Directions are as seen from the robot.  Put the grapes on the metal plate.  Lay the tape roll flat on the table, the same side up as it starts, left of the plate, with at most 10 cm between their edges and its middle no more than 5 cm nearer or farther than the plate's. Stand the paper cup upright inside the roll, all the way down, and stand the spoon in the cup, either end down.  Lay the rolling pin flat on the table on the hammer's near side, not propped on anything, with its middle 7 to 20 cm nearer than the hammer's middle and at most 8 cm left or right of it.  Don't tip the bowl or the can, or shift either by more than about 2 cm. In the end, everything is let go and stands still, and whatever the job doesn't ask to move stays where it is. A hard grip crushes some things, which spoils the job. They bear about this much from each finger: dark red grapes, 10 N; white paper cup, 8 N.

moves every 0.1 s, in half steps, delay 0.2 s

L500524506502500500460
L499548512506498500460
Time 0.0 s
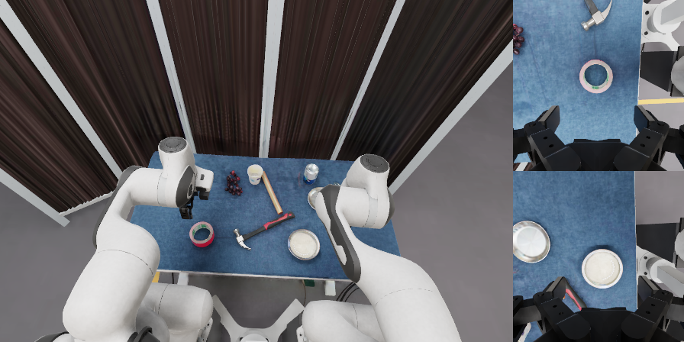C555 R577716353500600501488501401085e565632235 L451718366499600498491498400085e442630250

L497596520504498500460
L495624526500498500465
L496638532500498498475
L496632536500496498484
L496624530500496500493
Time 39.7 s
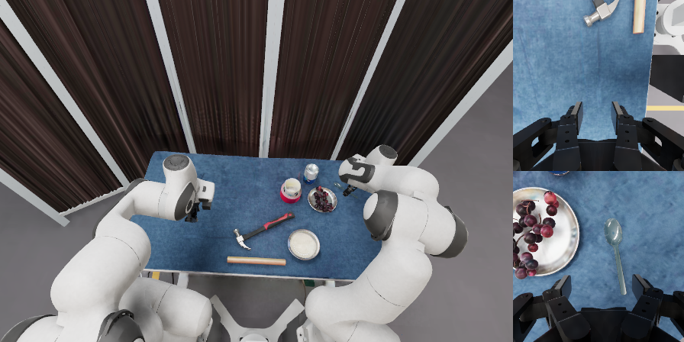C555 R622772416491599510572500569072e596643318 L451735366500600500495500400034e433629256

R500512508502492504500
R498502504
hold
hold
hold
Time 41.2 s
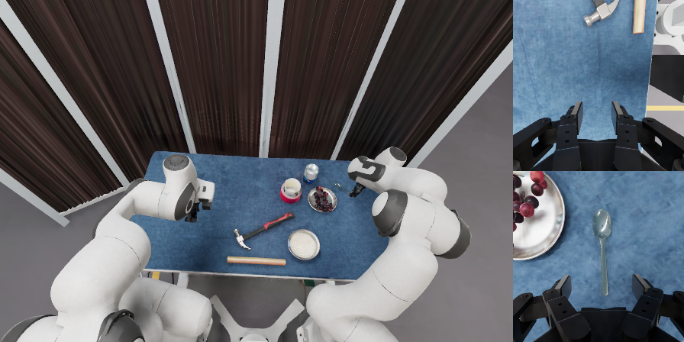C555 R627776418486598511564500577070e603648320 L451735366500600500495500400034e433629256

R504528504500498498473
R500518502500500498483
R500514502500500498493
R504516502
R504518502
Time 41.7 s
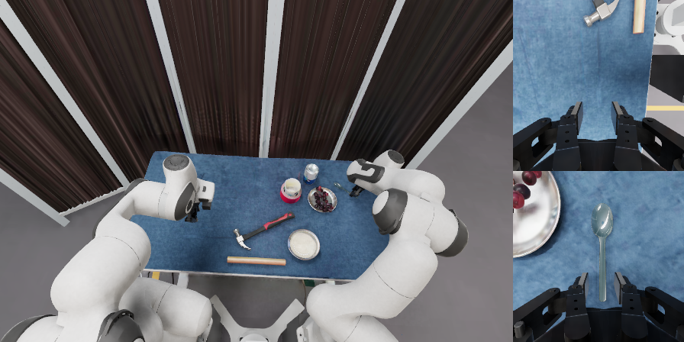C555 R628782419486598510561501579032e605652323 L451735366500600500495500400034e433629256

R502518502
R502514502
R502506502
hold
hold
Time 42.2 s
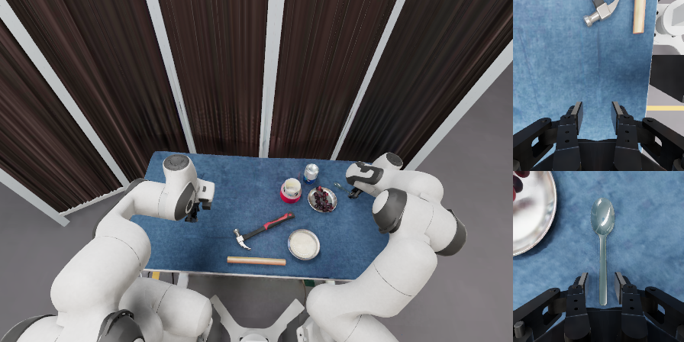C555 R628786419486598510561501579032e606654324 L451735366500600500495500400034e433629256

hold
hold
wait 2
R500502500500502500468
R500502500500502500468
R500502500500500500471
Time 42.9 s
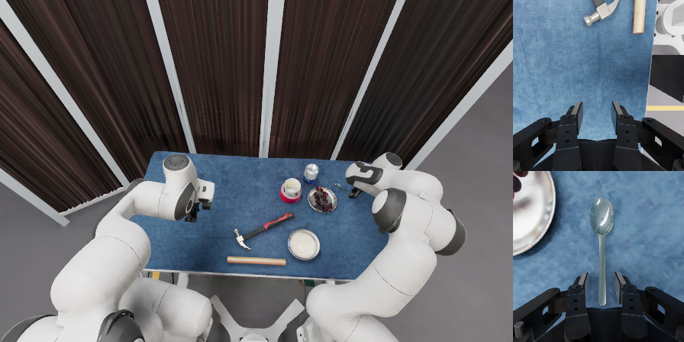C555 R628786419486599510561500579030e606654324 L451735366500600500495500400034e433629256

R500504500500500500481
R500504498500500500491
R500504498500500500492
R500504498500500500492
R500504498500500500492
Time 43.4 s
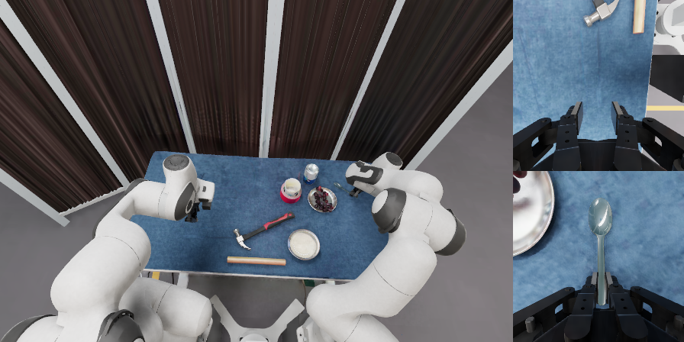C555 R628786419486599511561500579008e604653324 L451735366500600500495500400034e433629256

R500504498
R500504498
R500486498
R500468498
R483434485489498489492
R462410470481496477492
R434406460474494467492
R422418456476494465492
R424430456476496463492
R420430462476496463492
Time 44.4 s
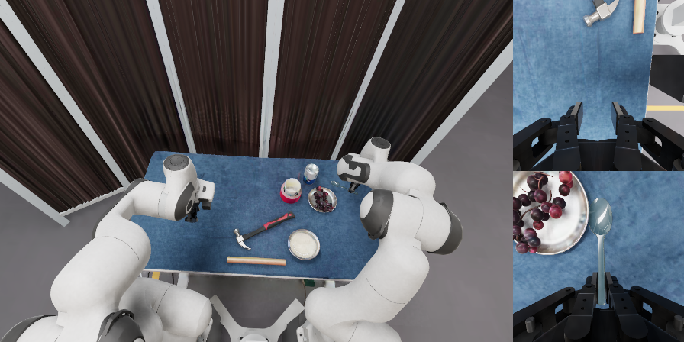C555 R619768414503600497558501582008e592642319 L451735366500600500495500400034e433629256

R410430471476496465492
R409432479478494465492
R407438491478494465492
R404438497478496463492
R400444509478496463492
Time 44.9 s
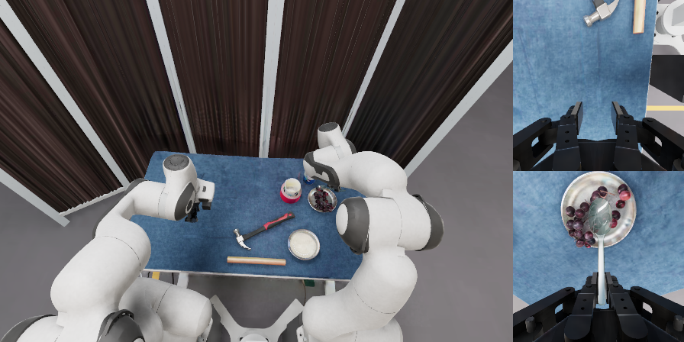C555 R596751406535591477553501585008e575636315 L451735366500600500495500400034e433629256

R401450517478494463492
R403464529480496465492
R408472537482496467492
R440494531487498477492
R467510522491500484492
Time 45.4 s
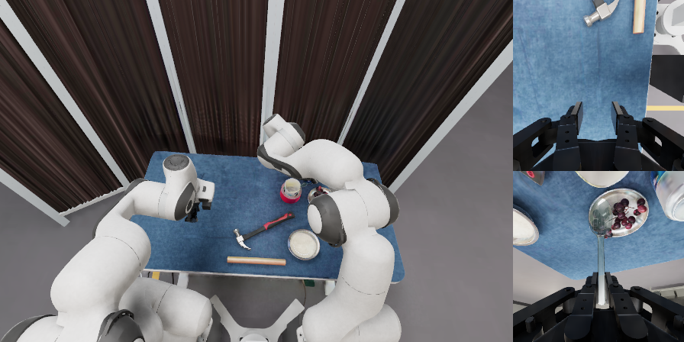C555 R569739409564569465547500588008e561645326 L451735366500600500495500400034e433629256

R499510510498502494492
R504498504
R500490500
R498494498
R498498496
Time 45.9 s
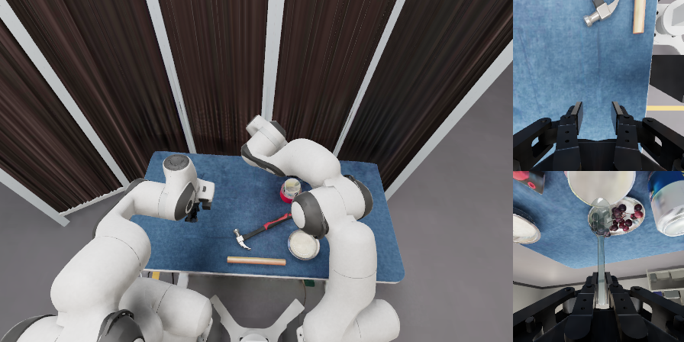C555 R563740413571560462547500588008e554656335 L451735366500600500495500400034e433629256

hold
hold
hold
hold
hold
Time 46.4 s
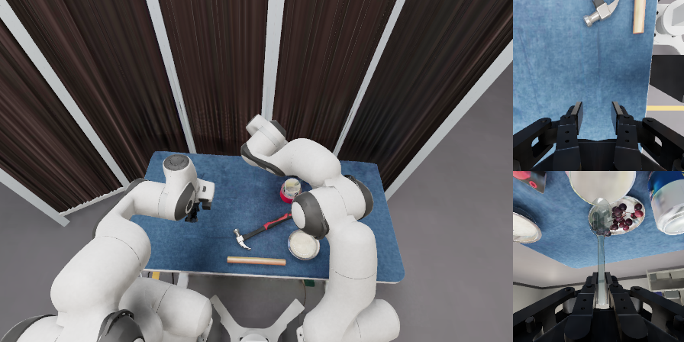C555 R563740413571560462547500588008e554656335 L451735366500600500495500400034e433629256

hold
R496548506
R491594513
R489612515
R489586513
R489542511
R490532509
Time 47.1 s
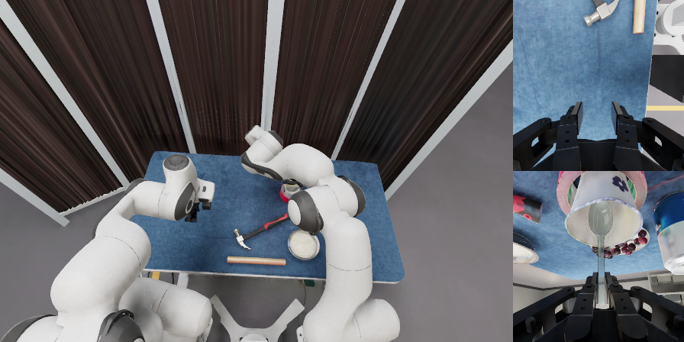C555 R561758414570560462547501588008e553663340 L451735366500600500495500400034e433629256

R496526506
R498518506
R500504504
R500506504
R500506502
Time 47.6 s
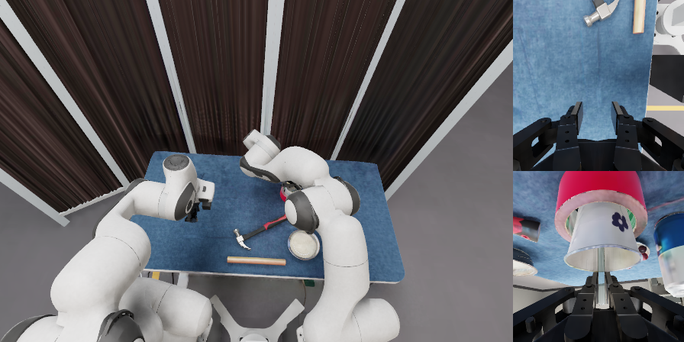C555 R559764415570560462547500588008e552668342 L451735366500600500495500400034e433629256

R500504502
R500504502
R500504502
R500504502
R498504502
R498504502500498500517
R500504502500498500517
R500504502500500500517
R500504502500500502508
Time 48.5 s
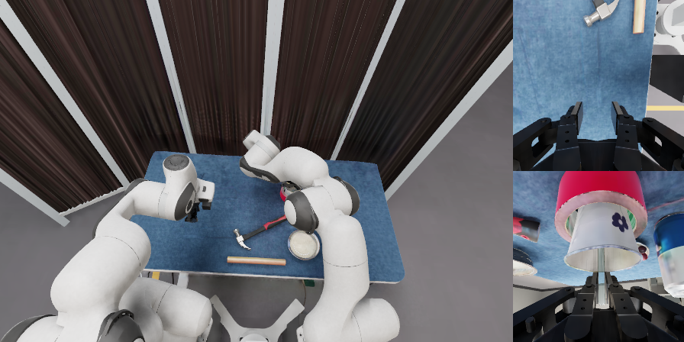C555 R559764415571560462547500588013e552668342 L451735366500600500495500400034e433629256

R502494500
R500492500
R500496498
hold
hold
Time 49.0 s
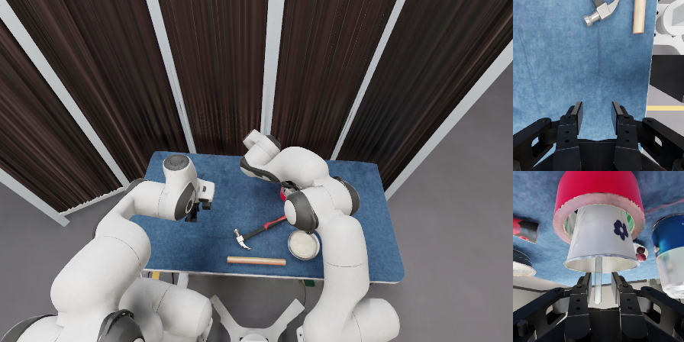C555 R559764415570560463547500588025e552668342 L451735366500600500495500400034e433629256

hold
R486488509
R471476516
R457452520
R455438520
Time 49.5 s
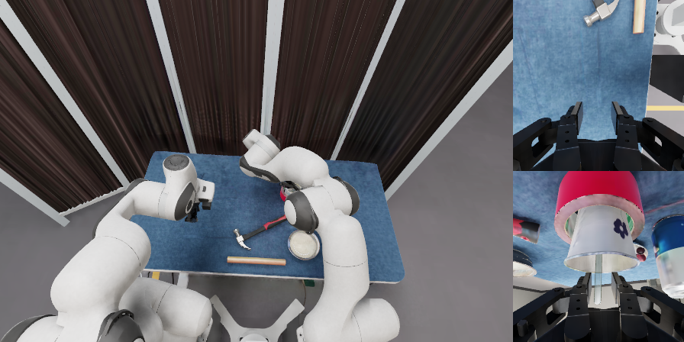C555 R558763416570561463547500588025e551668342 L451735366500600500495500400034e433629256

R467426518
R479420513
R488442507
R492462504
R496488502
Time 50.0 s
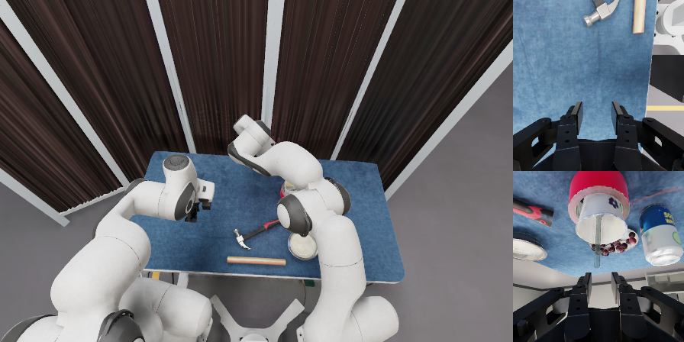C555 R550746421570561463547500588025e547670342 L451735366500600500495500400034e433629256

hold
hold
hold
hold
hold
hold
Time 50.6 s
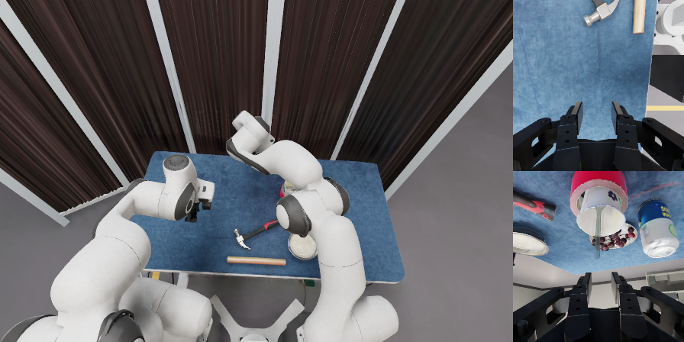C555 R549743421570560462547500588025e546670342 L451735366500600500495500400034e433629256

hold
hold
hold
hold
hold
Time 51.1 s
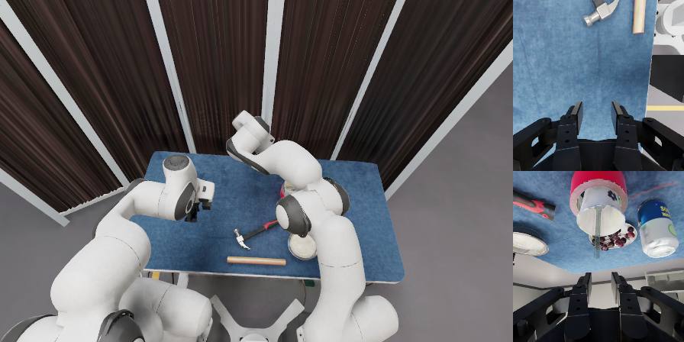C555 R549743421570560463547500588025e546670342 L451735366500600500495500400034e433629256

hold
hold
hold
hold
hold
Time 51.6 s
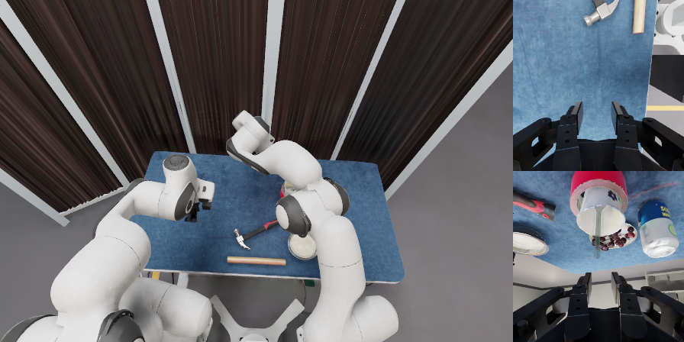C555 R549743421570560462547500588025e546670342 L451735366500600500495500400034e433629256

done
